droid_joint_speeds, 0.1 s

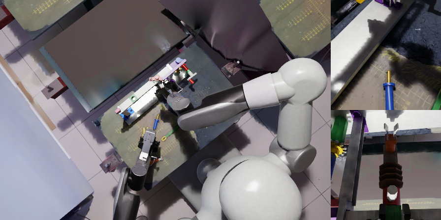R joints 136 16 -126 -103 1 -2 58, 478 -40 203, 57 -4 -82, 8 100 0, 19. L joints -54 73 72 -127 -70 47 -1, 347 138 37, 34 -47 -81, -81 -58 0, 29. Camera 329 67 1302, 6 -5 -100, -63 -77 0

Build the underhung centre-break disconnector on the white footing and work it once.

[0.00, 0.00, 0.00, 0.00, 0.00, 0.00, 0.00, 0.73, -0.02, -0.02, 0.04, 0.08, 0.09, 0.14, -0.15, 0.60]
